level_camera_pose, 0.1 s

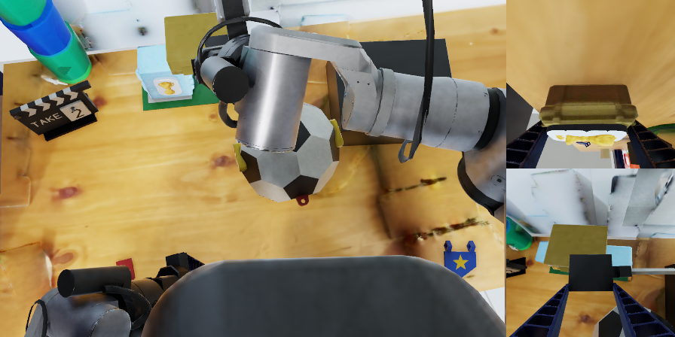R -40 656 359, -24 76 60, 96 11 24, 59. L -79 861 -9, 49 87 11, -20 0 98, 90. Camera 888, 0 97 26, 100 0 0
R490664340476576560596511524059 L480715248549587511480500598090

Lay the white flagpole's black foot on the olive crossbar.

R479664345489578562599502514019 L480715248549587511480499598049
